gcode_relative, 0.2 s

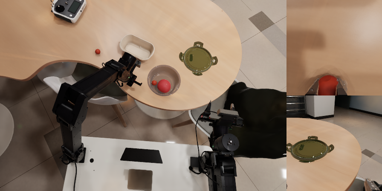R 246 -323 153, 99 -11 -11, -11 -99 3, 88. L 392 100 18, 24 -11 -96, -45 -89 -1, 19. Camera 23 9 915, 30 1 -95, 7 -100 2

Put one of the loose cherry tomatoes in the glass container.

T2 G91 G1 X-0.1 Y0.0 Z4.1 A-0.1 B-0.1 C0.0 S16.7
